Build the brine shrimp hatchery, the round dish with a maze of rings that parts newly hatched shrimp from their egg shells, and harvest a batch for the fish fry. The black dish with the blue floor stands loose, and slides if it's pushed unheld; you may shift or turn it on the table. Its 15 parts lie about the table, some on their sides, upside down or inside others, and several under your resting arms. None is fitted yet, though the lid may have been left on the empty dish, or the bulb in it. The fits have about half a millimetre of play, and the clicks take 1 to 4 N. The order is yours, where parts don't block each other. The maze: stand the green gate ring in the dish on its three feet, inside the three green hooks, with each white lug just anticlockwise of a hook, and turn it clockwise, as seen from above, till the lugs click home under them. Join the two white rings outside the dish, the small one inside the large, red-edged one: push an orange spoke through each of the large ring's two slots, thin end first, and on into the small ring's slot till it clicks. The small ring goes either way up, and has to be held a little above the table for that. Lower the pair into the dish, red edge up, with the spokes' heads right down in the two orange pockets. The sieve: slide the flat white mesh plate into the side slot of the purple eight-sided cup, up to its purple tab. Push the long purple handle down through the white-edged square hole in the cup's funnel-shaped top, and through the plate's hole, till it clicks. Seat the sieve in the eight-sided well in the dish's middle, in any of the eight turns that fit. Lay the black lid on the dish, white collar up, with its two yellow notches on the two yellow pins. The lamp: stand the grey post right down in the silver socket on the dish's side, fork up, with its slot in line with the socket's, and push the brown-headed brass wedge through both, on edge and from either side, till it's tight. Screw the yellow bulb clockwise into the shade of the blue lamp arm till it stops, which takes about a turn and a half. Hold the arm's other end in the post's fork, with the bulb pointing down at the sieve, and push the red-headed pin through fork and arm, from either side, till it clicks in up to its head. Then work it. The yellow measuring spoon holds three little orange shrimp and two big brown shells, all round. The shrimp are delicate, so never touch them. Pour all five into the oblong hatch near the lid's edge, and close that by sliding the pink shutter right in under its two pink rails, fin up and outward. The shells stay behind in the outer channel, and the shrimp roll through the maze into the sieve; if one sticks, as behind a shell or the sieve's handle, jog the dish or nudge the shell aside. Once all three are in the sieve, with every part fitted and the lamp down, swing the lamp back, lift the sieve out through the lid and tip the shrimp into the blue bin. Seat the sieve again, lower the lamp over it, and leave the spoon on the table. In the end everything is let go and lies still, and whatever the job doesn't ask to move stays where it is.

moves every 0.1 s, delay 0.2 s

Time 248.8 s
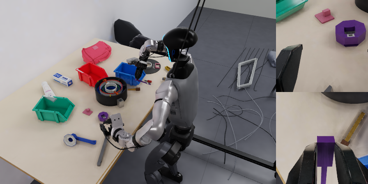C540 R494699517468580449455535582015e548658538 L459704439442521579582519555063e511664392

R466482455488497517490 L503503500
R470482458490499516490 L502502500
R472481459491499516490
R475482461492500516490
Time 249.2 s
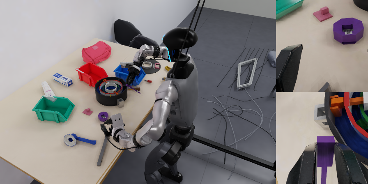C540 R482696499458563434444539573015e541665535 L460705439443522579582518554063e511664392

R477482462493501515490
R478483467495502515490
R479483469496503515490
R478484469497504517490
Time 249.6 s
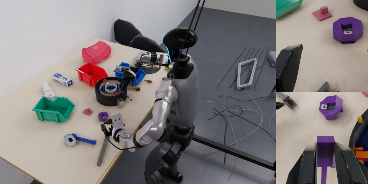C540 R473693485449549429438536570015e536671530 L460705439443522579582518554063e511663392

R475485468499505519490
R471485465501509525490
R468487462502513528490
R471490466504515529490
